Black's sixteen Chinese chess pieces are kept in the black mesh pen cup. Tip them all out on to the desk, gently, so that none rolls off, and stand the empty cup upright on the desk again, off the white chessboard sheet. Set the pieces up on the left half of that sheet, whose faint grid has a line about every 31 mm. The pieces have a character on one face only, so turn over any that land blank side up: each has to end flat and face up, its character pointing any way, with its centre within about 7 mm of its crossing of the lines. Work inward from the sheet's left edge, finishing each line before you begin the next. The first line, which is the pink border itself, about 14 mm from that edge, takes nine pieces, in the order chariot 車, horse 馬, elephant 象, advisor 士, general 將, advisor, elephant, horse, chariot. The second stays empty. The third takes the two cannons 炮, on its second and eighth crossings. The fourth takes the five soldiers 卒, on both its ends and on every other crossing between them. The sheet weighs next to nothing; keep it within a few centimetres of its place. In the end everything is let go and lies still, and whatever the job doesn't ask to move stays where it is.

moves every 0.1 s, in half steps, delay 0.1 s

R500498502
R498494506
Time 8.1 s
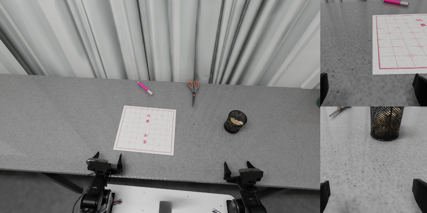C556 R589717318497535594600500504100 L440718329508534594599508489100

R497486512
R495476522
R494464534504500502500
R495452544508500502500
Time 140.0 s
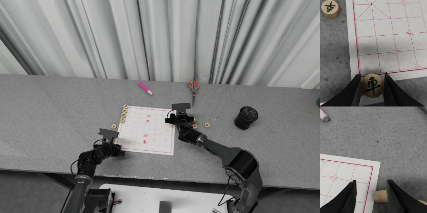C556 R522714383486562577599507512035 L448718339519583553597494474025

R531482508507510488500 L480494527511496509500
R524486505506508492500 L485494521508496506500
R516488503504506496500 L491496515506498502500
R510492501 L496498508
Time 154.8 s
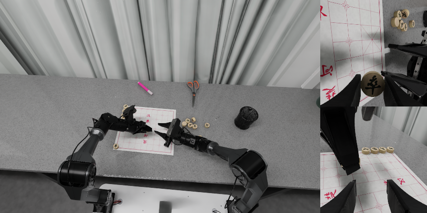C556 R497708360414524544541482589036 L485708357574565515567428481025

R547504555514526465500 L458514539519514523500
R551506551512524463500 L454514539519512523500
R555506549510524461500 L452514539519512523500
R559506543508522461500 L450514537520512525500
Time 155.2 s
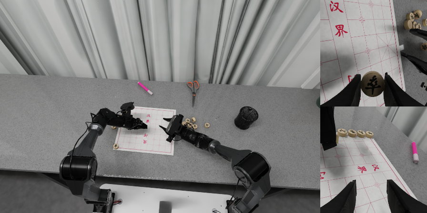C556 R504710368426536557546466582036 L479710362568571516572438469025

R561506540506522460500 L450514539520514525500
R564506534504520460500 L448512539520514525500
R568506530501520458500 L444512539520512525500
R573508522497520454500 L442512540520512527500
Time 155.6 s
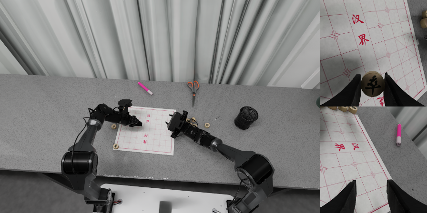C556 R513711374441548565546453576036 L472712368561577517576449459025

R579510517495518452500 L440510538520512527500
R583512509491516450500 L438510538520512527500
R586514501487512449500 L436508538520512527500
R585514487481510449500 L436508538518512527500
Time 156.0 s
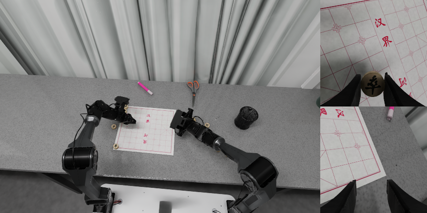C556 R524712376460562568540445573036 L463714373553583519578462450025

R585516479477508449500 L434506538518512527500
R582516469475504449500 L434504536516512529500
R582516461471502452500 L432504534516512529500
R579514451467498454500 L432502534516512529500
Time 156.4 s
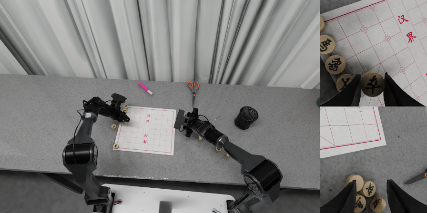C556 R535713373479577561528445579036 L455716378544587521577474442025

R579512443465496454500 L430502534516512529500
R572512439463494458500 L432500532516510527500
R564512440466494462500 L438498528514510525500
R559512446468496468500 L445496523513508521500
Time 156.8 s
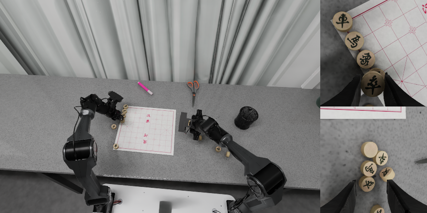C556 R543712365492588547515455588036 L446718382536591521575486436025

R546512461476498475500 L461494518511504517500
R542512463479498479500 L465492518511504515500
R540512466481498479500 L465490518511502515500
R540514466479498479500 L465490518511502515500
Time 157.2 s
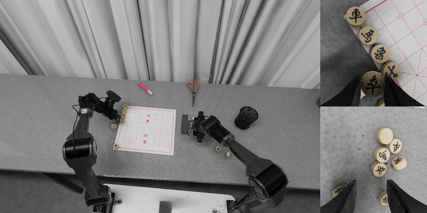C556 R546712360497592538509462592036 L441719383532592522574490433025

R540514466481500479500 L467490516511502515500
R538514468481500481500 L469490516511502513500
R538514468481500481500 L469490516511502513500
R538512468481498481500 L469488516511502513500
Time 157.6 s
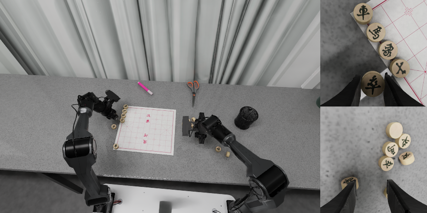C556 R548711357499594533506467594036 L439719384529593522573493432025

R538514470481500481500 L471488516511502513500
R534514474483502483500 L475488514511502511500
R533514478485502483500 L479488513509500511500
R531516480487502485500 L481488511509500509500
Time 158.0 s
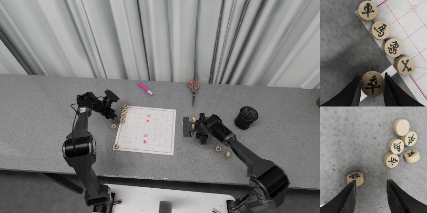C556 R549711355500595530503470595036 L437719384528593522572495431025

R531516482489502485500 L481488511509498509500
R531516482489504485500 L483488511511498509500
R531518482489504485500 L485488511508498508500
R527516484489502487500 L489488511508498506500
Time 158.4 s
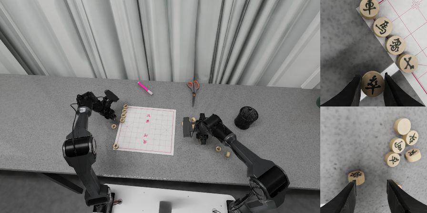C556 R550711355501596529503471596036 L436720384526594522572496430025

R521514489491502489500 L492488508506498504500
R515512491494502492500 L496490506506500502500
R510510495496500494500 L498492504
R504508498 L500496502
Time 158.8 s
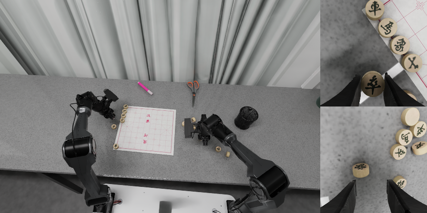C556 R552712353506596526503474596036 L435718385524594524572499430025

R502506498
R500506498
R500504500
hold
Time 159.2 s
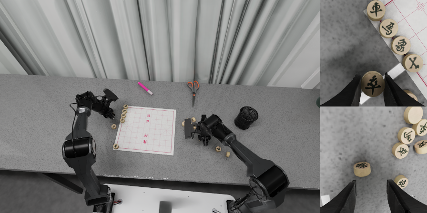C556 R553712353507597525503475597036 L435718386524594525572500430025

hold
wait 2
R498516500
R496532500
R496530502
